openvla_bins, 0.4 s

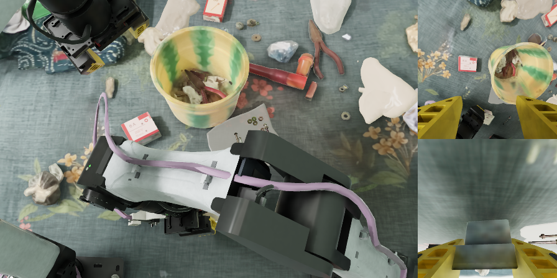R 1 121 651, 55 29 79, -5 -92 38, 46. L -134 -135 527, 12 16 98, 77 -64 1, 58. Camera 690, -3 -37 -93

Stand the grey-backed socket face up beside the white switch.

128 130 132 128 128 128 84 128 128 128 128 128 128 159
